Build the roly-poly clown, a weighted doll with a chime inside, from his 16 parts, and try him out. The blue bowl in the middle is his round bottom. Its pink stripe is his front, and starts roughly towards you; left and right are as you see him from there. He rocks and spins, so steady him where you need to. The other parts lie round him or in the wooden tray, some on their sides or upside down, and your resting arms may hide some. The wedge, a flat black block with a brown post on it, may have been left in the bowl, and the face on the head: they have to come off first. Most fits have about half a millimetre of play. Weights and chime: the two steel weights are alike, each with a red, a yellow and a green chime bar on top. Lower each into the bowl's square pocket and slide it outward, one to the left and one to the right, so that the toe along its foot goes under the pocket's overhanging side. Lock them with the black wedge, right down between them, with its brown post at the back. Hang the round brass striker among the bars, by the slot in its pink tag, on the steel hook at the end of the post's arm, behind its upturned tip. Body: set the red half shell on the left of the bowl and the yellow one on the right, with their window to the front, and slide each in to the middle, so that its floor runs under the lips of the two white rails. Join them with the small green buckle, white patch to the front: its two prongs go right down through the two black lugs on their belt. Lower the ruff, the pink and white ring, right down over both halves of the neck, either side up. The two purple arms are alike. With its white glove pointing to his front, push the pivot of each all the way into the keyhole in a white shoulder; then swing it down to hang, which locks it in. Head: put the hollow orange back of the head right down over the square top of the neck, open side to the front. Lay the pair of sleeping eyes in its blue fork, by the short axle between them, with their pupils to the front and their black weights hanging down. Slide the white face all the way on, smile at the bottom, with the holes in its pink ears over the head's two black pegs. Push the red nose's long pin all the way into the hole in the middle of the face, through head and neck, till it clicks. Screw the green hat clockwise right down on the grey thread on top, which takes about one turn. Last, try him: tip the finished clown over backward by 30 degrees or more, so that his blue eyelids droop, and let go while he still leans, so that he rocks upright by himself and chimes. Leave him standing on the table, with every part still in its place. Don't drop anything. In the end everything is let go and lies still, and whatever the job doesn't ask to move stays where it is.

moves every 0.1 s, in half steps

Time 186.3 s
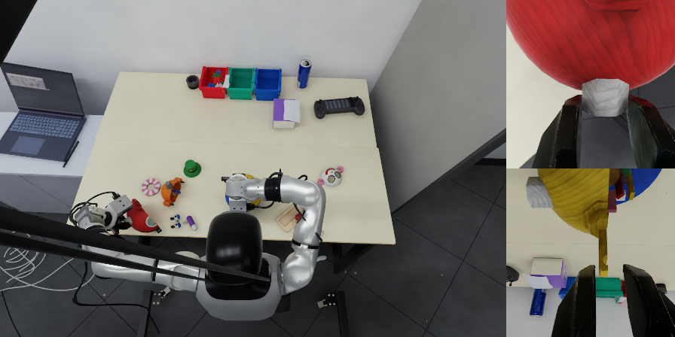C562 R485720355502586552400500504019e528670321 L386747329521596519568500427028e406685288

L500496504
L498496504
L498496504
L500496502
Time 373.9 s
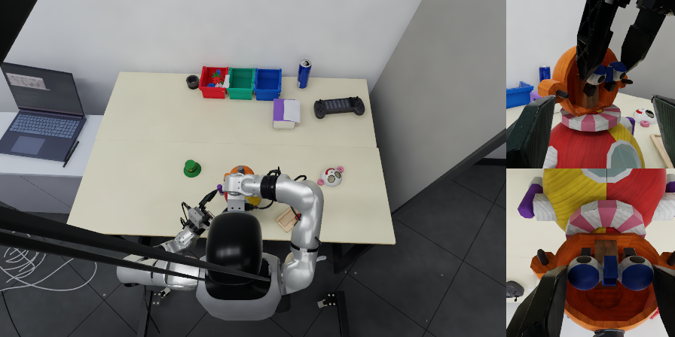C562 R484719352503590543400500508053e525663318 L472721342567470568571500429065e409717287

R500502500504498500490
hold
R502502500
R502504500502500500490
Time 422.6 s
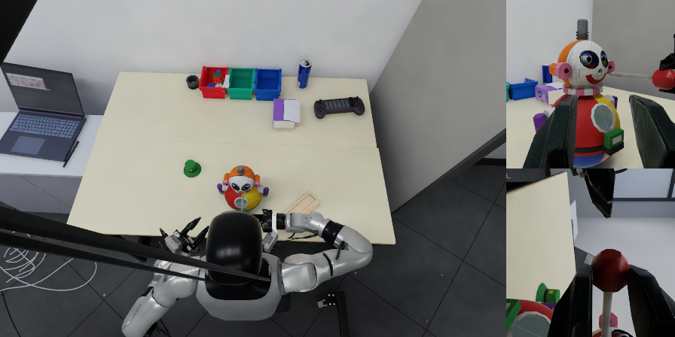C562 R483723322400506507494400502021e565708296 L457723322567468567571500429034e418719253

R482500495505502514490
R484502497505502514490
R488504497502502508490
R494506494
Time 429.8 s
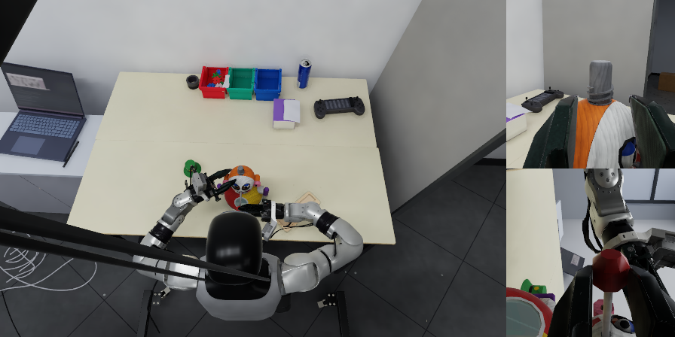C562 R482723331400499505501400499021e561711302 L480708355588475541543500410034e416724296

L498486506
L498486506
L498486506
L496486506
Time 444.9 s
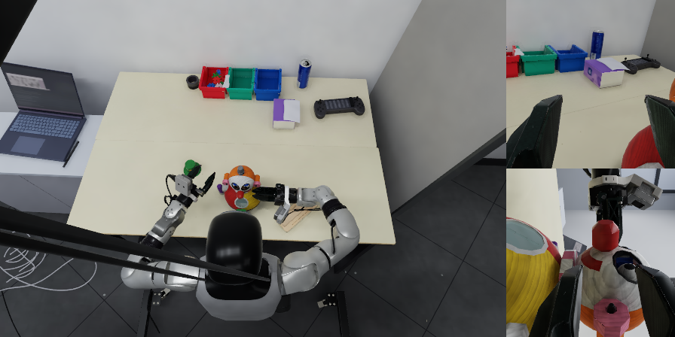C562 R493723345400500508500400500035e559708307 L456721366550497587586490450055e411721286

L456578534481460513500
L469554524486474509500
L471552522489474511500
L465560526487470511500
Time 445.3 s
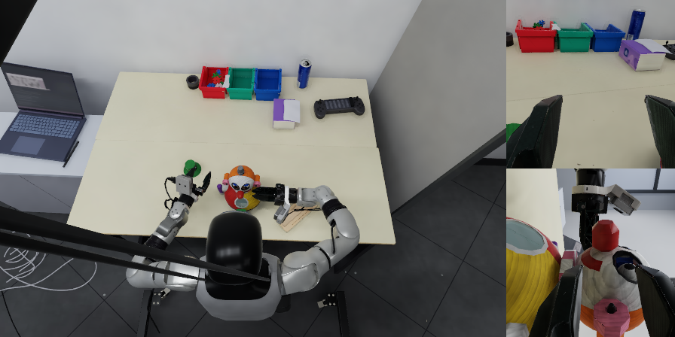C562 R493723345400500508500400500035e559708307 L450730371533506594594491468055e413724286

L473550521488476509500
L469554520489476511500
L463562524487472511500
L469554522489476511500
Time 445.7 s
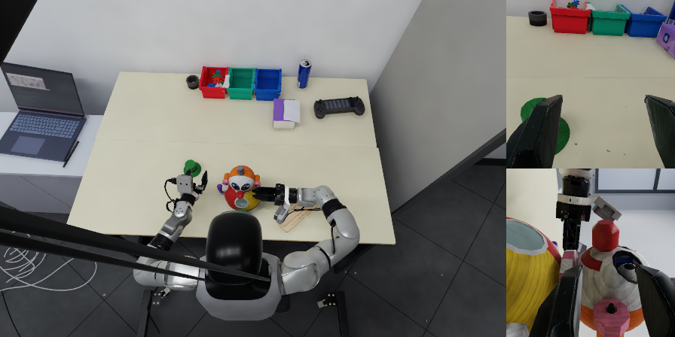C562 R493723345400500508500400500035e559708307 L444739375517514598598492484055e417727289

L467554520489476511500
L467552518489476511500
L467552518488478509500
L477540511490484509500
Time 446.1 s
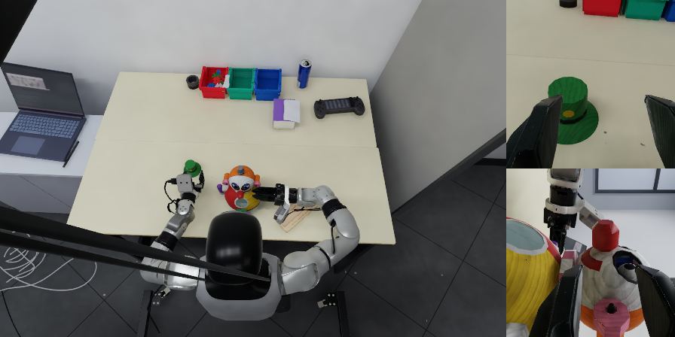C562 R493723345400500508500400500035e559708307 L439747378502521598600495499055e420730291

L480534509492488506500
L484528509494490506500
L486524509496492506500
L490518507496494506500
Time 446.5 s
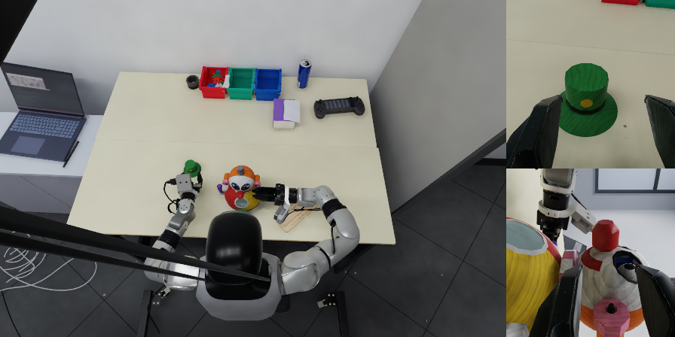C562 R493723345400500508500400500035e559708307 L435752380495524597600497506055e422731293

L492516506496494506500
L492516506496496506500
L494518504496496506500
L494516504498496504500e514510503
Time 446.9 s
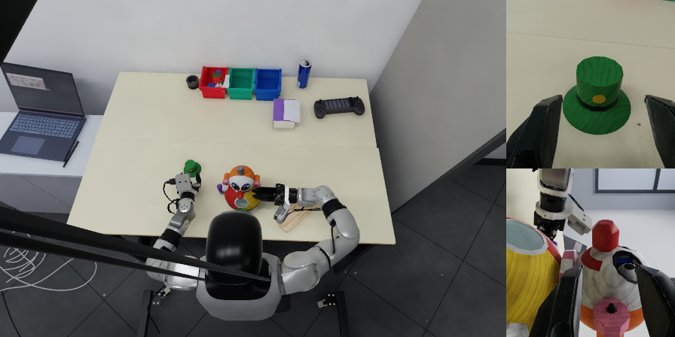C562 R493723345400500508500400500035e559708307 L433754381491526596600498510055e423732293

L498510504
L496504502
hold
hold
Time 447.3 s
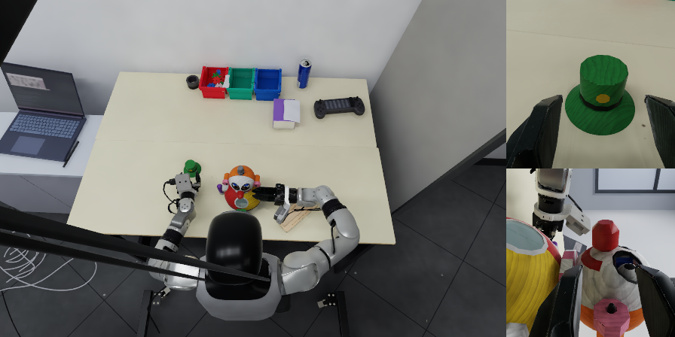C562 R493723345400500508500400500035e559708307 L433755381490526596599498511055e424733294

L504502500
L504502500
L502504500
hold
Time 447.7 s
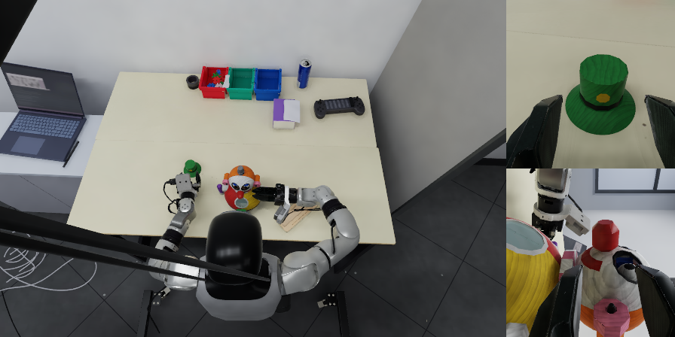C562 R493723345400500508500400500035e559708307 L433755381490526596599499511055e424733294

hold
hold
hold
L501508526500498502500
L501516552
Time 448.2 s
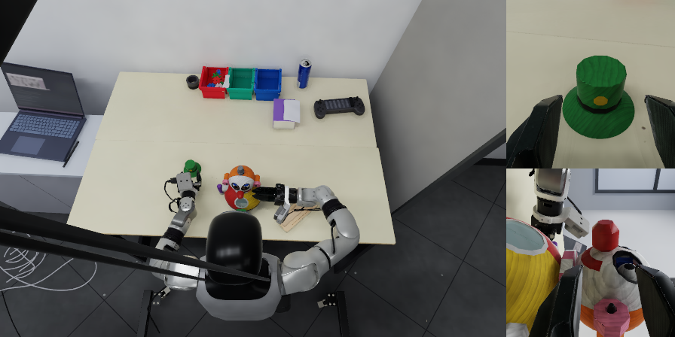C562 R493723345400500508500400500035e559708307 L433755384490525596599499511055e425733296

L496516542
L488520535
L490516537
L494510532
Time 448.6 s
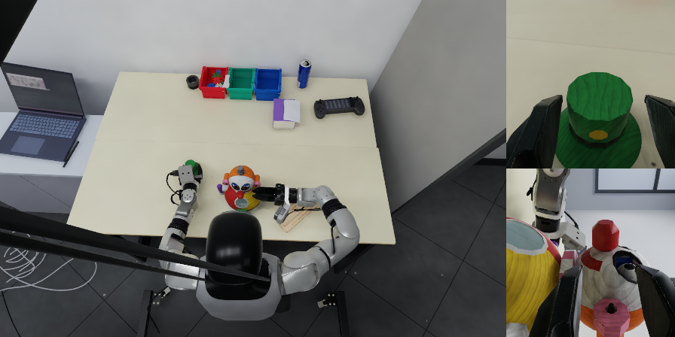C562 R493723345400500508500400500035e559708307 L433758392489526596599500511055e430732303

L493508512
L496502502
L500496504502500502460
L502496504502500502460
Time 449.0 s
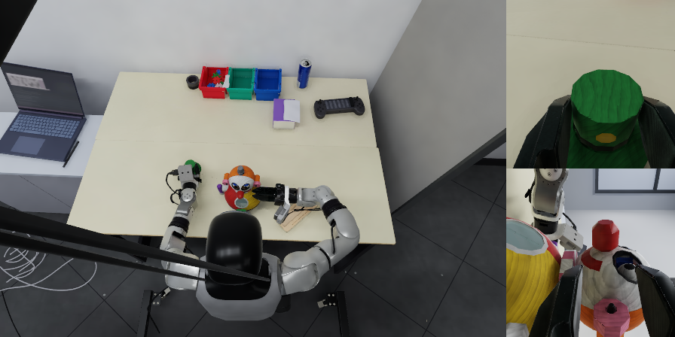C562 R493723345400500508500400500035e559708307 L432759392488526596599501512041e431732305

L502494504502500502460
L502496502502500500461
L502496502502500500461
L502496502502500500461
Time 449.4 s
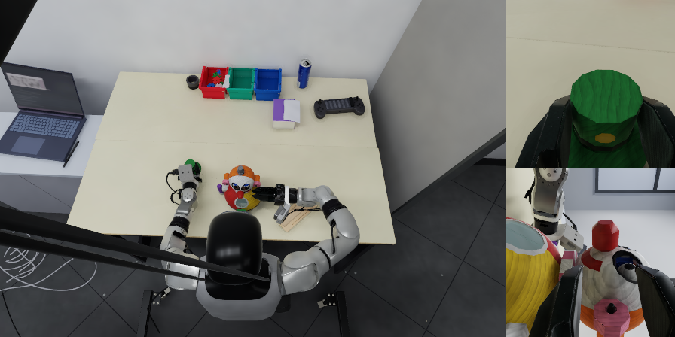C562 R493723345400500508500400500035e559708307 L432759392488525596599501512040e431732305

L502480500
L500464500
L502454498
L498458496
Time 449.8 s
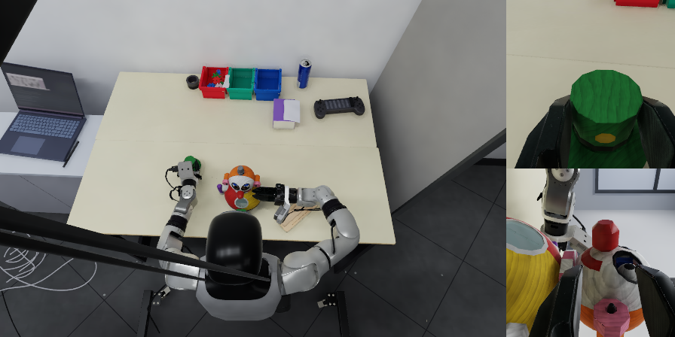C562 R493723345400500508500400500035e559708307 L433752393489524596599502511040e429731304

L496474496
L496490496
L494502496
L492502498
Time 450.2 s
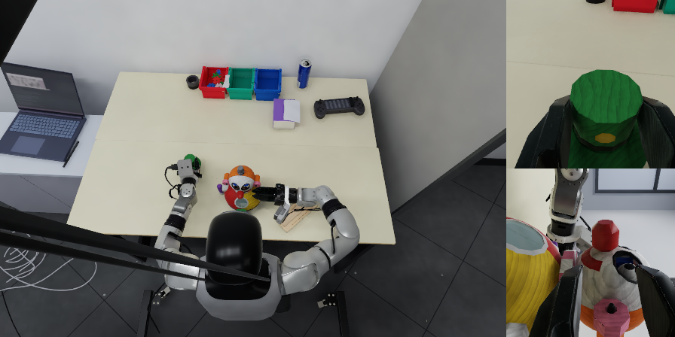C562 R493723345400500508500400500035e559708307 L433749393489524596599502510040e427730304

L490502497
L490504497
L492502498
L496500500
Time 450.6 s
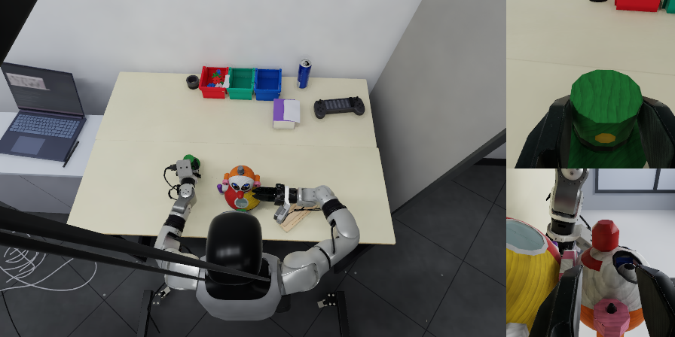C562 R493723345400500508500400500035e559708307 L433750393489525596599501511040e427730304

hold
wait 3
R504480496488506499500 L509476489498512500490
R508460492478510497500 L519452479498524500490
R511434485466516500500 L536422466500536498490
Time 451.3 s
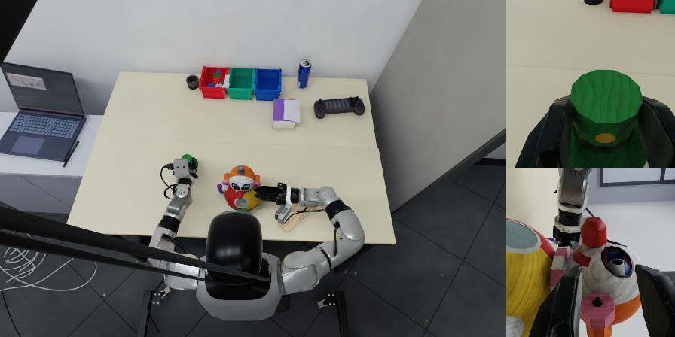C562 R495719344401504513497400507035e562704304 L432745390495526596600503504040e422727302

R511424481460518500500 L550406461500542496490
R511414483456520500500 L558396457500544496490
R507414486454518500500 L562394455500544496490
R508422492454518500500 L564398452500542496490
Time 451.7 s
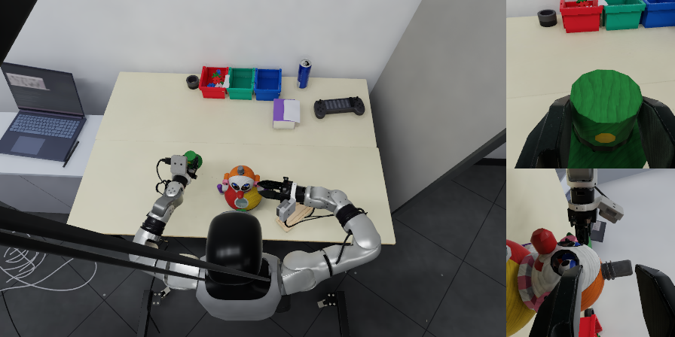C562 R498704342403511523497405530035e566692297 L441727383520526594598503479040e414718299

R510430495454520500500 L563400451500542496490
R508446500458518500500 L560410459500538496490
R508458502462516500500 L552422465500534496490
R506466506466514498500 L546436469498530498490
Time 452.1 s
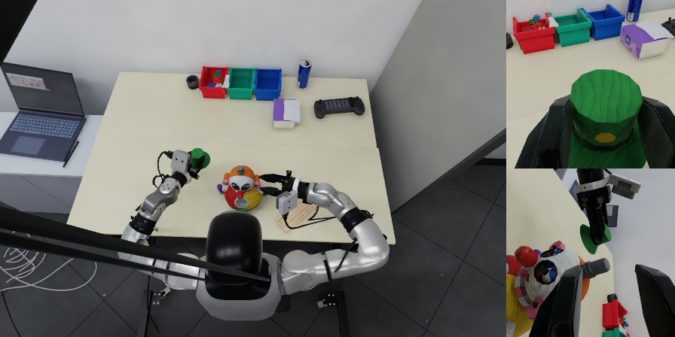C562 R499694341406518529499414551035e567684291 L451712376541526587590502457040e410710299

R509468510468516498500 L544438470498530498490
R507468510468516498500 L546438469498530498490
R509474512470516498500 L543444472498528498490
R509476514470516498500 L545448474498528498490
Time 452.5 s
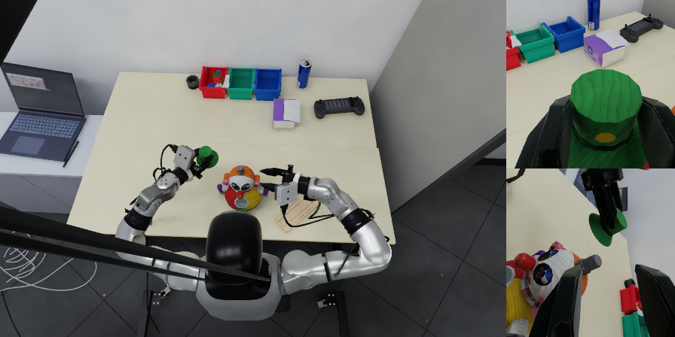C562 R500688343409526533502424565035e567681289 L460700371557526578580502440040e410703302

R509478516470516496500 L547450473498528498490e511478527
R507480514472516498500 L543460476496526498490
R507486518470516498500 L545466476494526498490
R507490522468518496500 L551464475494528498490
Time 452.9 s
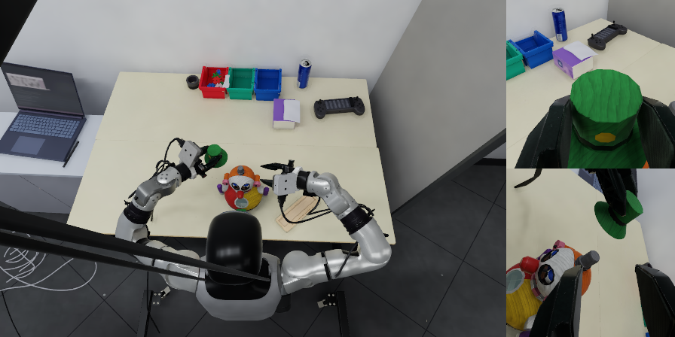C562 R500685345413534535506436577035e566680291 L469691366570526567569503427040e412699307

R507494520472516498500 L547472477494526498490
R507506522472518498500 L547486479494526498490
R503514522472516498500 L547496479494526498490
R501516520474514497500 L547494481496524498490
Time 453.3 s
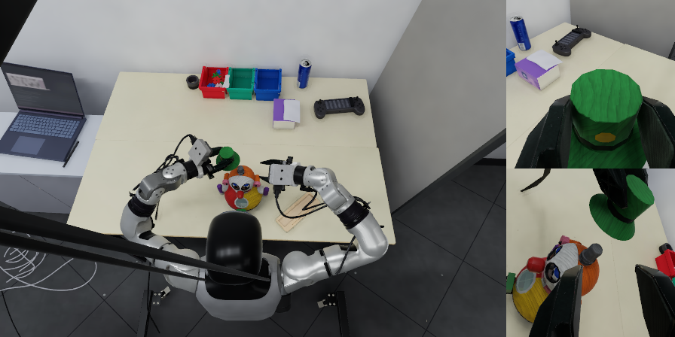C562 R499686347417542536511449585035e565679295 L479688361581527553554501416040e415696312

R505512516482512497500 L530496492498514498490
R505518514486510497500 L522506497498510498490
R501522514488510499500 L518512499498508498490
R499522514490508499500 L518510499500508498490
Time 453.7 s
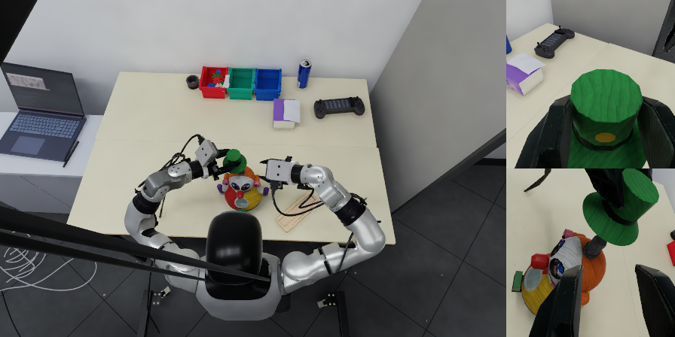C562 R499689349419546536515456589035e564679297 L483689359585527546548500412040e417697314

R499520512490506499500 L516510499500506498490e513516511
R501520510492506498500 L514510499500506500490e513516511
R501518510494506500500 L512508499500504500490
R501518510494506500500 L508504502500504498490
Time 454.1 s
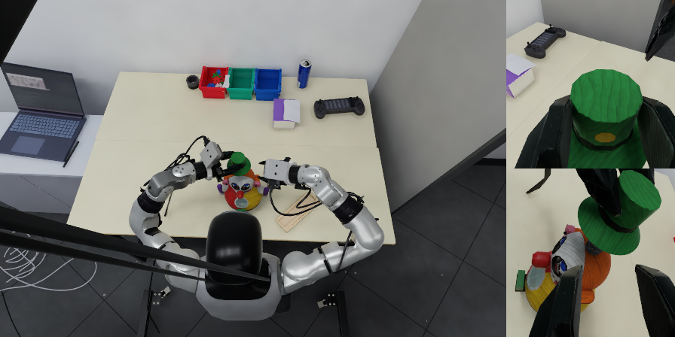C562 R498692350420548536516460590035e564680299 L486691358587527542544500410040e419699316

R499518510492504500500 L510504499
R500512508494504500500 L508502502500502498490
R504506508 L504502504
R506502506 L500500506
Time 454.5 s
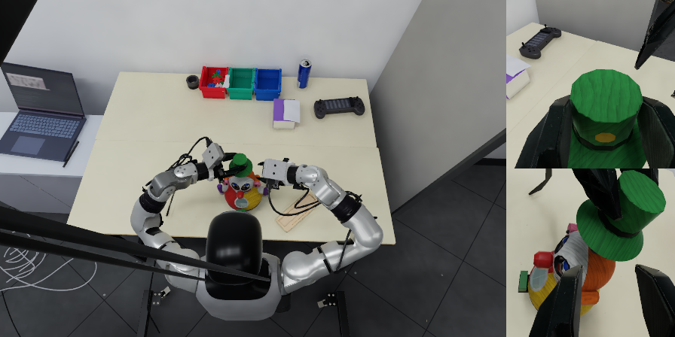C562 R498694350420549535517462591035e563680300 L487692358587527540542500409040e419700316

R504502506 L500498506
R504500506 L500498506
R504502506 L500496504
R504500504 L500498504
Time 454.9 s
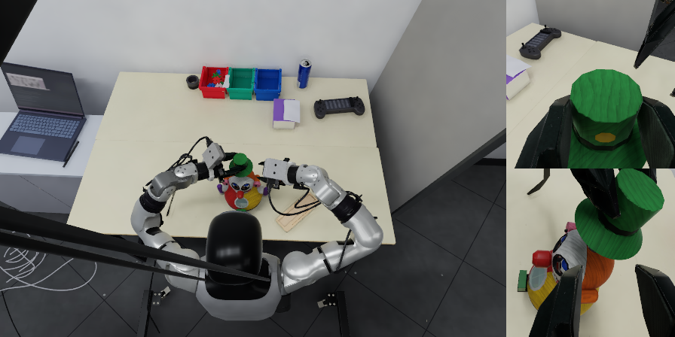C562 R498694351421549536518463591035e563680300 L487692358587527540542500409040e419700316

hold
hold
hold
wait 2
L498508500
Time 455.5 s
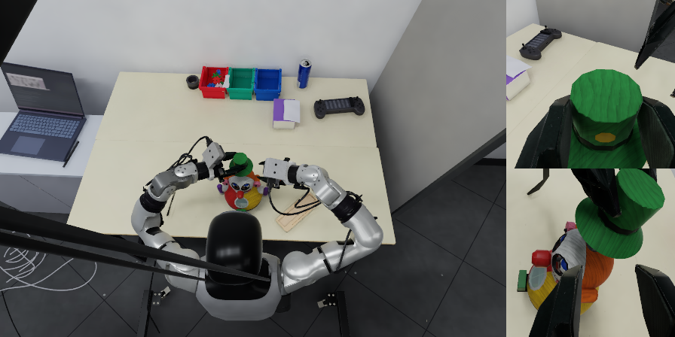C562 R498694351421549536518463591035e563680300 L487692358587527541542500409040e419700316

L498514500502500498490
L498516500
L498512498
L498512498
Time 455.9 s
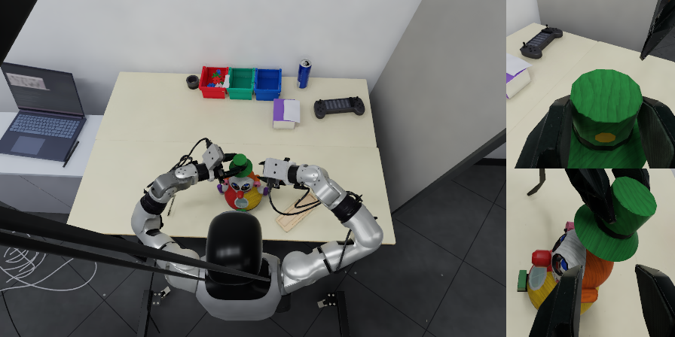C562 R498694351421549536518463591035e563680299 L487695359587526541543500409040e419702315

L498512498
L498510500
L500512500
L500510498
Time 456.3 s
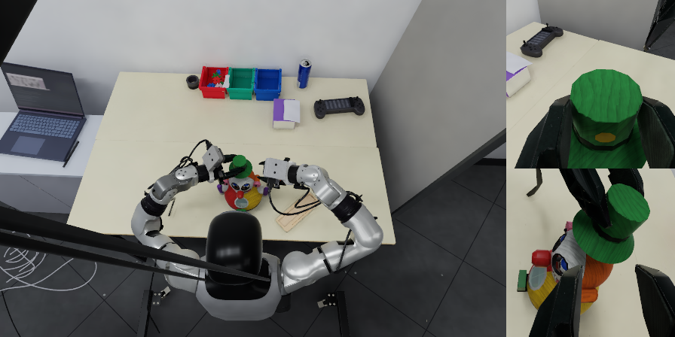C562 R498694351421549536518463591035e563680299 L487696359587526541543500410040e418704315

L500506498
hold
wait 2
L500504496
L500504496502500500490
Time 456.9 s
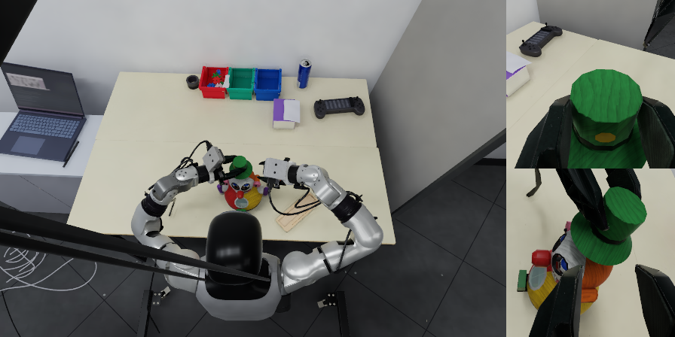C562 R498694351421549536518463591035e563680299 L487697358588526541542500409040e418704314

L500500496
hold
L498500500
L498506500
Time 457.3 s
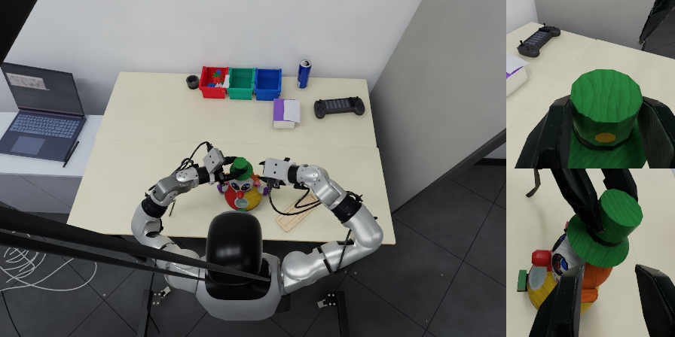C562 R498694351421549536518463591035e563680299 L487698358588525540542500409040e418705314

L498508502
L498510502
L500510502
L502512500
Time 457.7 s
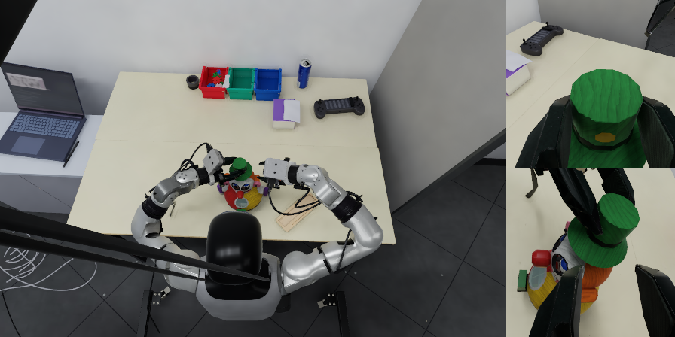C562 R498694351421549536518463591035e563680299 L487699358587525542543501410040e418706313

L502508498
L500506498
hold
hold
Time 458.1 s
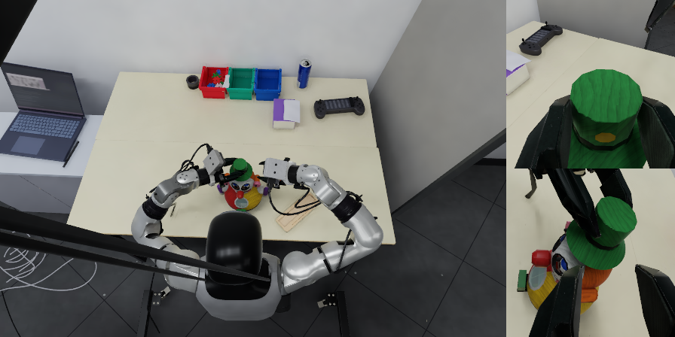C562 R498694351421549536518463591035e563680299 L487700358588525541542501409040e418707313

hold
L500508500
L500514500
L500514500
L502512500500500502490
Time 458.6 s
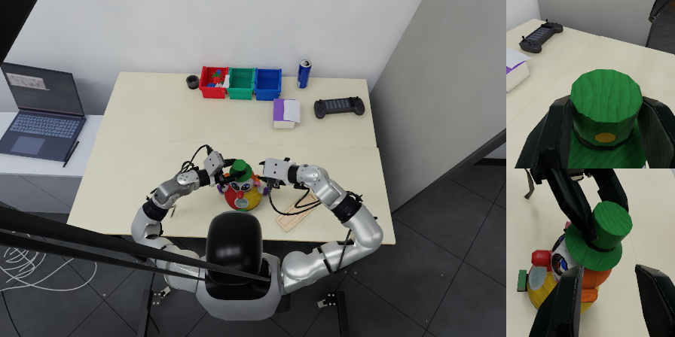C562 R498694351421549536518463591035e563680299 L486702358587525542543501410040e417708312

L502514500
L502514500
L502508500
hold
